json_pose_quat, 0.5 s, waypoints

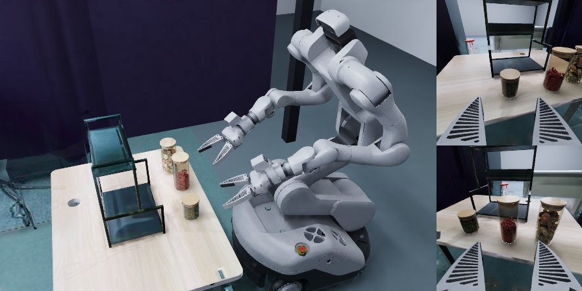R 450 -99 104, 87 23 -44, 25 -97 0, 108. L 461 144 96, 87 -22 -44, -24 -97 0, 107. Base. Camera 845 1191 1084, -27 -78 -56, -95 32 0
{"right": {"position": [0.450, -0.099, 0.104], "rotation": [0.069, -0.842, -0.108, -0.524], "gripper": 0.108}, "left": {"position": [0.461, 0.144, 0.096], "rotation": [0.066, 0.842, -0.102, 0.526], "gripper": 0.107}, "base": [0.000, 0.000, 0.000]}

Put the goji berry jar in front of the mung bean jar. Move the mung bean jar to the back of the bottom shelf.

{"right": {"position": [0.495, -0.082, 0.101], "rotation": [0.072, -0.840, -0.108, -0.527], "gripper": 0.109}, "left": {"position": [0.503, 0.127, 0.092], "rotation": [0.062, 0.842, -0.098, 0.527], "gripper": 0.108}}
